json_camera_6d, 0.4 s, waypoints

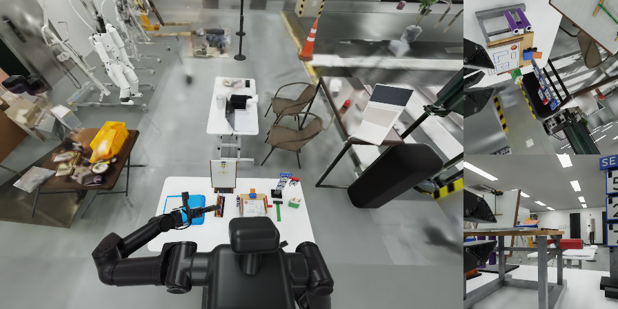R 185 455 1264, -27 -76 59, -2 62 78, 23. L -87 317 1115, 85 -9 52, 49 -24 -84, 25. Camera 1420, 2 -62 -79
{"right": {"position": [0.185, 0.455, 1.264], "rotation": [0.963, -0.197, 0.186, -0.025, 0.621, 0.783], "gripper": 0.023}, "left": {"position": [-0.087, 0.317, 1.115], "rotation": [-0.197, -0.967, 0.160, 0.491, -0.239, -0.838], "gripper": 0.025}}

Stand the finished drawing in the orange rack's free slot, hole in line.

{"right": {"position": [0.175, 0.430, 1.280], "rotation": [0.970, -0.178, 0.166, -0.021, 0.620, 0.784], "gripper": 0.024}, "left": {"position": [-0.087, 0.317, 1.115], "rotation": [-0.198, -0.967, 0.159, 0.491, -0.239, -0.838], "gripper": 0.026}}
